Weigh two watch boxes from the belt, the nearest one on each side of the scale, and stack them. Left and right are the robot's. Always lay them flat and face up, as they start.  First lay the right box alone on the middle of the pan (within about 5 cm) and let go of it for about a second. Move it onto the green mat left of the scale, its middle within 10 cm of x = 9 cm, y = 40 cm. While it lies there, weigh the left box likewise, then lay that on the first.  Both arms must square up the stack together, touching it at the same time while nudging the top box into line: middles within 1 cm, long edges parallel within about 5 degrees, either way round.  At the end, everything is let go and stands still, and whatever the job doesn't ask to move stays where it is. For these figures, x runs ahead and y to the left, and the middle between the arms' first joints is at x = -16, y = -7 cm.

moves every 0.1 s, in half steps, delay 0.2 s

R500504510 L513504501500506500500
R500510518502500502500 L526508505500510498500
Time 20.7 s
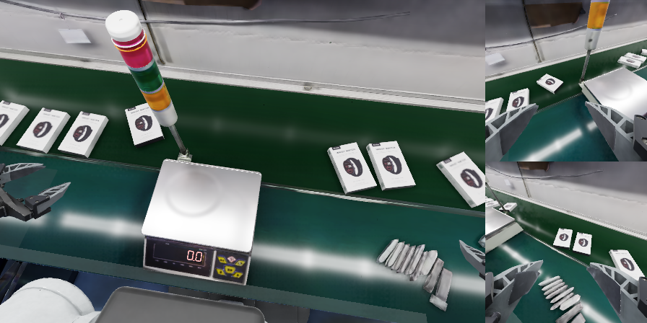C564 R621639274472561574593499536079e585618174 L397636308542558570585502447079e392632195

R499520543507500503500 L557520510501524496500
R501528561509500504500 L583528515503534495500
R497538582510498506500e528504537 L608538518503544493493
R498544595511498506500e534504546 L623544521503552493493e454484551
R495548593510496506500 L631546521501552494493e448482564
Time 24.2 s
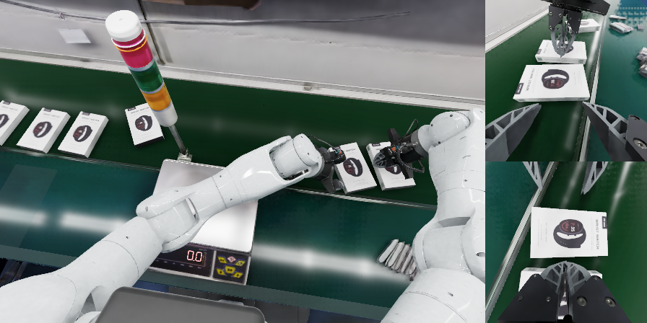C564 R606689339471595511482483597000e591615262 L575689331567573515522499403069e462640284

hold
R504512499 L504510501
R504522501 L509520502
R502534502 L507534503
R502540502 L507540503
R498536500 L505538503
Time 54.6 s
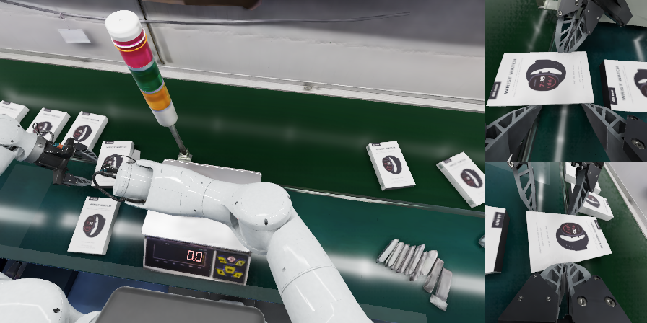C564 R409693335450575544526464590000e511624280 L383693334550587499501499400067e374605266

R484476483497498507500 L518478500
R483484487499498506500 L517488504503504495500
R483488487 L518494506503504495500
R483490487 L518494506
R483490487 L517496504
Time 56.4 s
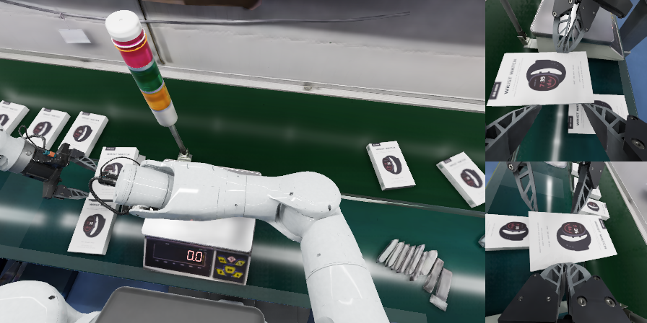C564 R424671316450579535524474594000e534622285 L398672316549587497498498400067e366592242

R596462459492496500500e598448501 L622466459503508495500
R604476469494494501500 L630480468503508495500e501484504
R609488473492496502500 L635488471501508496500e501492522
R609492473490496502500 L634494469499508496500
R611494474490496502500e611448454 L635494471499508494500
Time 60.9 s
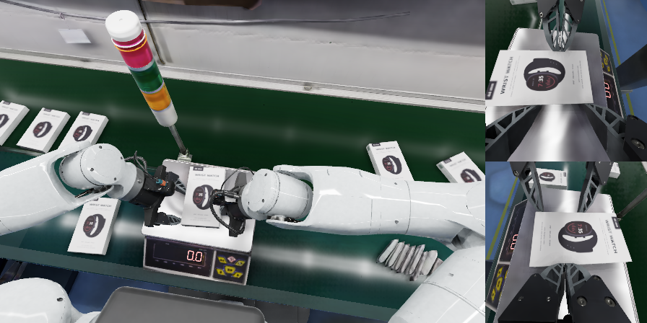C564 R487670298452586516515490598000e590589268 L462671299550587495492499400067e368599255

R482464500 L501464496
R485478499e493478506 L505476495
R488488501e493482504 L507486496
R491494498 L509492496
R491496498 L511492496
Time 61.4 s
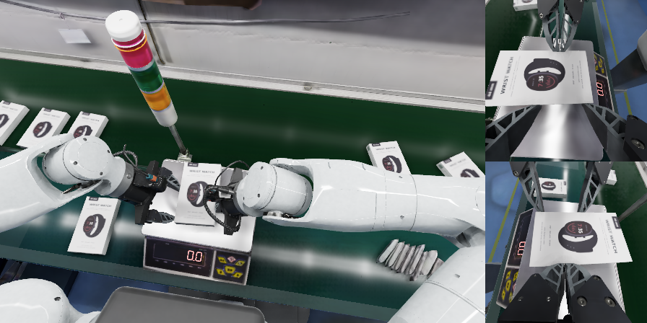C564 R485663298452586516515490598000e589586269 L459664299550587495492499400067e367596251

R491496498 L511492496
R491496498 L511492496
R491496498 L511492496
R491496498 L511492496
R481496496 L501492494
R468496495 L490494490
R440494488501498504500 L464494485502500498500
R419494483499496506500 L442496480
R393494476499496506500 L416496473
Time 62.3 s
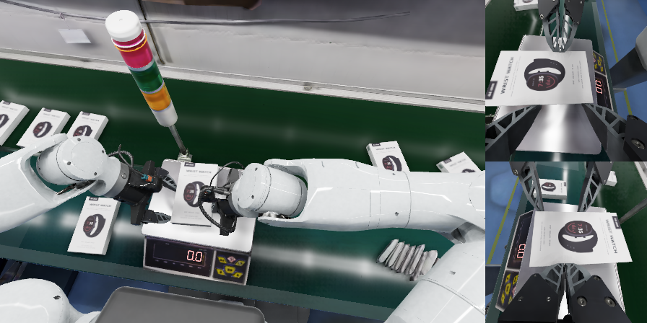C564 R481663298452586517516489598000e585585272 L456663299550587496492500400067e367594247

R374494474499498506500e396512569 L402496472500502500500
R365492472501496506500e383510564 L393500470
R364490474501496506500 L394500472
R361490473500496508500 L391500470498500500500e519442447
R359490473502498508500 L392498472e520444461
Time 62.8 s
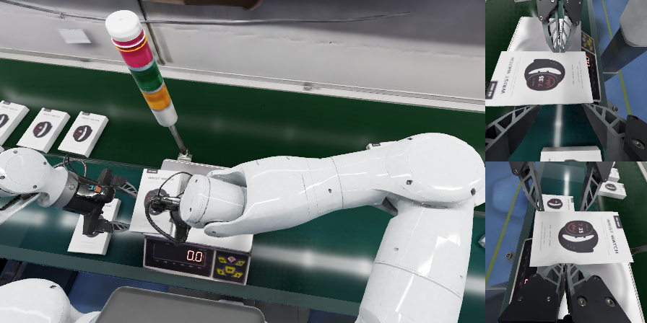C564 R455663292450585516515490598000e563589286 L430663293549587497492501400067e367582227

R365498474502498508500 L398508475
R372508476500498508500 L407518477498498498500
R398528481499500506500 L433538482
R421544484499500506500 L456554487
R448536489 L484544493
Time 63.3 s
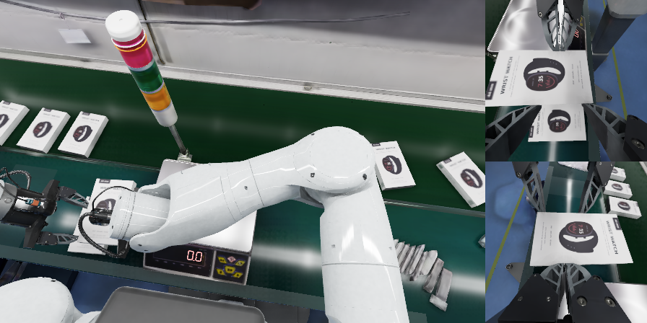C564 R426666287448584516513490599000e535595292 L400666287546589497493500400067e371573219

R465520491 L499528496499502494500e496500519
R476504495 L512510499501502494500e497496515
R483496496 L518502500
R485492499 L521496504501504496500
R486490501 L522496506501504496500
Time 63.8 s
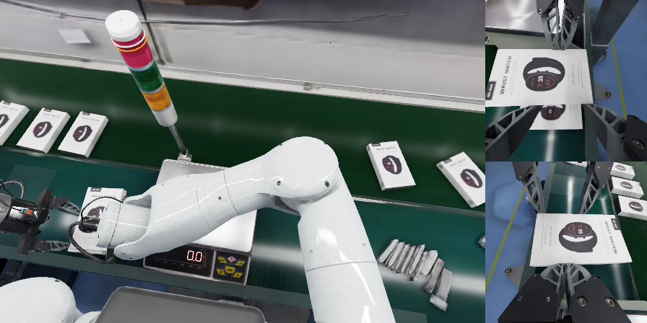C564 R418674285448584515513490599000e526600291 L393675285546589496494499400067e370573221

R485492499 L521496504501502494500
R487492499 L523496501501502494500
R487492497 L523496501501502494500
R487492497 L523496501501504494500
R481500498 L515504503501504494500
R473506498 L509512504501502494500
R457526499 L493534504501502494500
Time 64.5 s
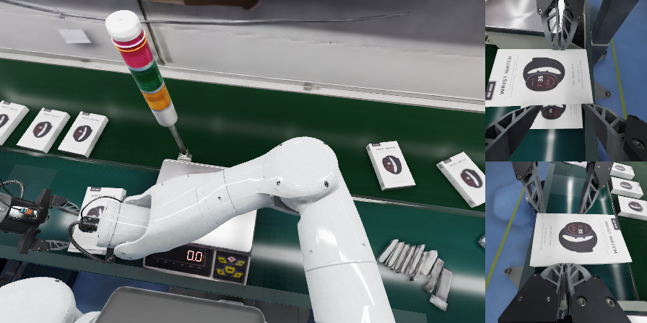C564 R418674285447584516513490599000e525600290 L392675285546589496493499400067e370573222

R442542498 L479550507501502494500
R440544497 L478552505
R444540498e457548479 L483548506
R458528497e473546481 L497536505501502496500
R472518492 L511526502501504494500
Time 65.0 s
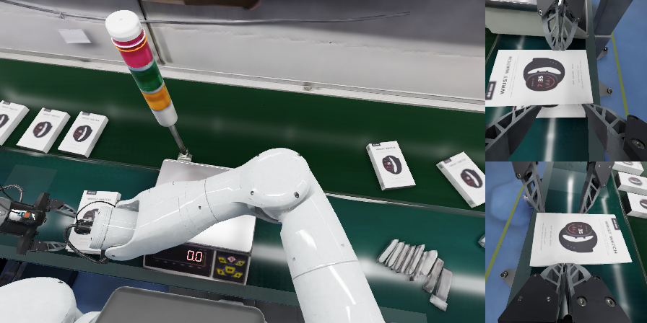C564 R409684286448584516513489599000e517605288 L384685286546589496494499400067e368577227

R480512494 L519520504501504494500
R483512496 L521520504501502494500
R489508496e500526492 L517514503501502494500
R493506495e507528494 L513508503501504494500
R501504496 L505502503501504496500
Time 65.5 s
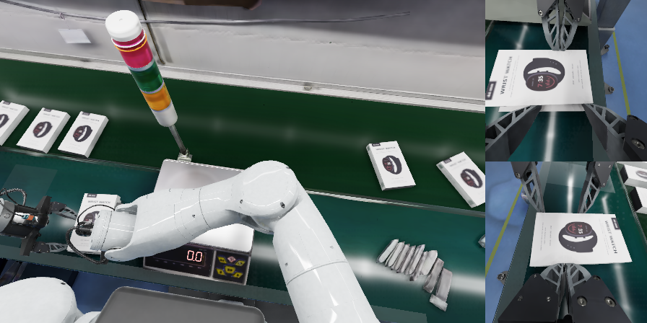C564 R406691286448584516513489599000e514612286 L381691286546589496494499400067e367581231

R509504496 L497500503
R516502497 L490498502
R522502499 L482498504
R514500499e516514501 L491500504
R504500501e507512496 L499500504
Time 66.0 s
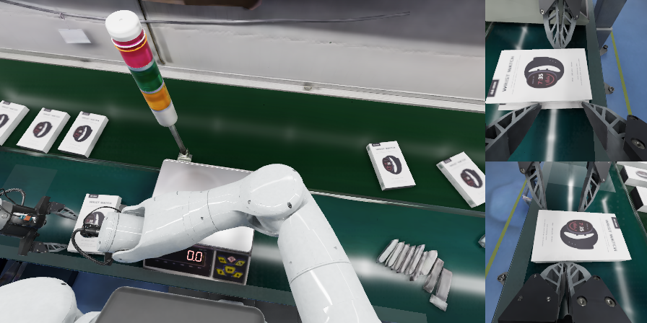C564 R408691285446582515513490599000e517615286 L379691286547588496492500400067e367582232

R497500497 L503500503
hold
L503500503
L505500503
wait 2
R494498501 L504500501
R487498505 L509500502500498500500
R484498503 L513500503
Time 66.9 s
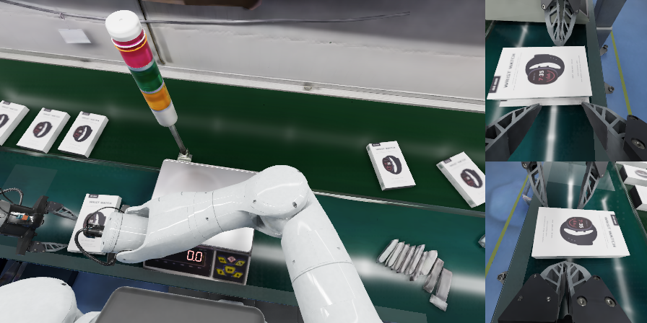C564 R409692285446582516513490599000e519616285 L379691287548588496492499400067e366582232

R486498503 L513498503
R488496501 L511498502
R490494500 L509498502
R489494498 L504498501
R487494497 L502498502
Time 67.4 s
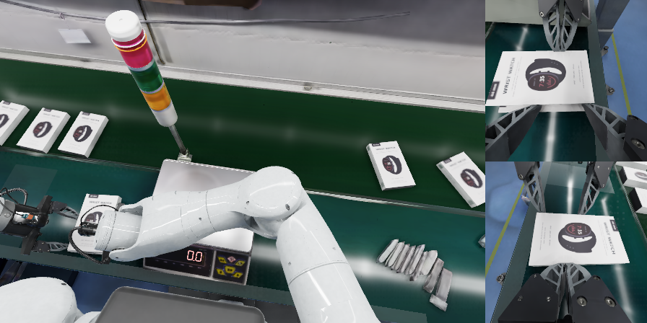C564 R406691286446583516514490599000e516616285 L381692287548588496493499400067e366582232

R485494495 L498498502
R483494496 L498498500
R485496495 L498500500
R485496495e492512493 L498500500
R489496494e494514493 L498500500
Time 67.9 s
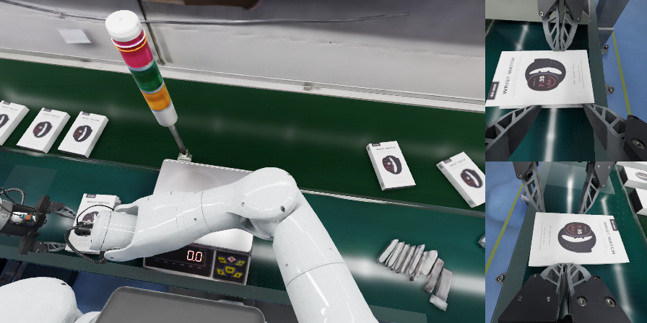C564 R405691286447583516514490599000e514616284 L379691287547588496493499400067e367582232

R490498494 L498500500
R497500495 L496500501
R503504495 L492500500
R513504495 L486500501
R520502498 L480500500
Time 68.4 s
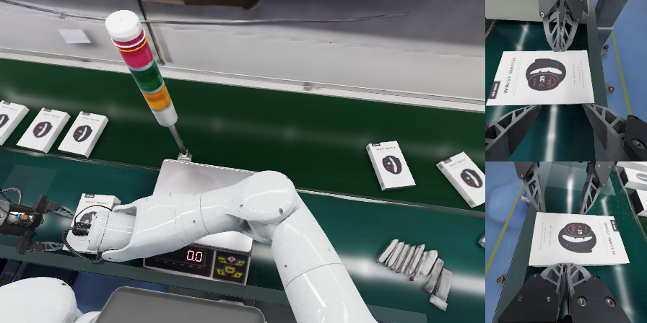C564 R403691286446583516514490599000e514618283 L378691287548588496493500400067e366582233

R512500499 L485500499
R504500501 L496502499
hold
hold
R506490499 L496490499
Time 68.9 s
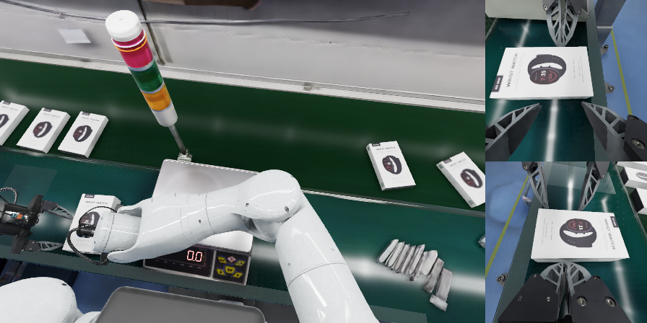C564 R406691286446582516513490599000e516618284 L375691287548588496493500400067e366582233

R508478500 L493478497
R512458499500500500514 L486456501
R516442501500500500509 L482442504
R516444499500500500519 L481446506
R516454501500500502513 L485456505
R514462499500500502523 L487464505502502500505
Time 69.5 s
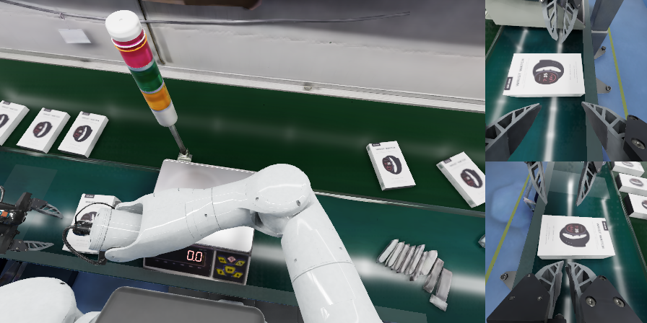C564 R409682285446583516514490599012e519615286 L373683286548588495493499400067e367580230

R515466501500500500516e511458514 L485466505502500500505
R514466499500500500524e509450514 L483466506502500500506
R518466506504500499517 L482466504e504480501
R515468503502500500524 L485468505e505476503
R514466499500500500517 L482470500
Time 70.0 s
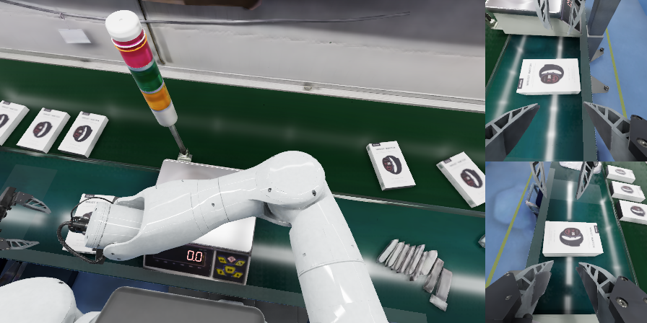C564 R412673285446583516514490599048e523608289 L370674287549587495492499400074e368578228

R512470499500500500519e510454508 L486472501
R510474500500500500512e506448509 L488476503
R509486504502498500506 L492486502
R504496501 L494494501
hold
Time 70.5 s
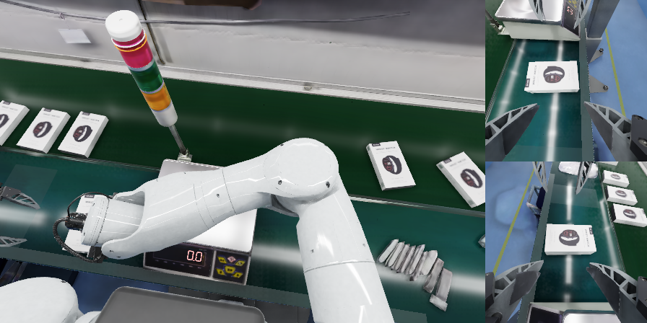C564 R415666285446583516514491599078e525601291 L367667287549587495492499400075e368574228

Le502490502
Le502490502
hold
hold
hold
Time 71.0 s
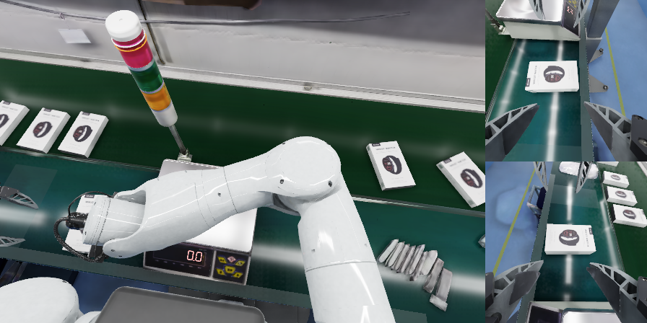C564 R415666285446582515514491599078e526600291 L366667287548587496492499400075e369574228

hold
hold
hold
hold
hold
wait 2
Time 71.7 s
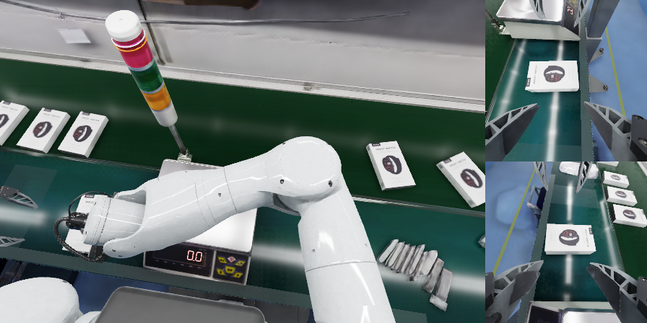C564 R415666285446582515514491599078e526600291 L366667287548587496492500400075e369573228

hold
hold
hold
hold
hold
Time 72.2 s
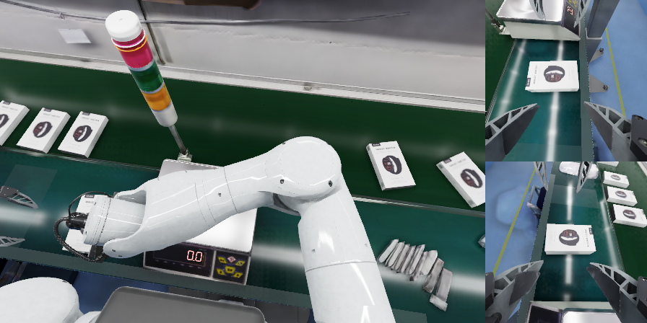C564 R415666285446582515514491599078e526600291 L366667287548587496492500400075e369573228

done
